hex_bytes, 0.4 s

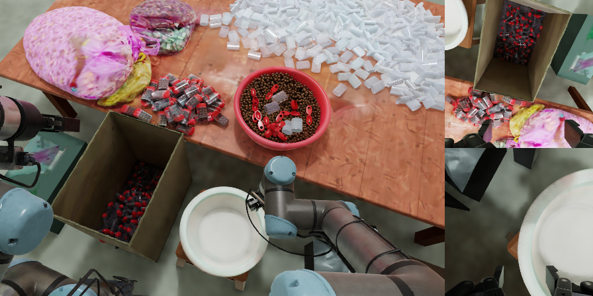R 162 1016 285, 0 100 0, -92 0 -38, 56. L -358 607 350, 3 89 45, -100 1 7, 87. Camera 1014, 2 90 44, 100 -2 0

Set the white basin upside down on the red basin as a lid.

7F97FC7F78008008005B8800800800800800800000
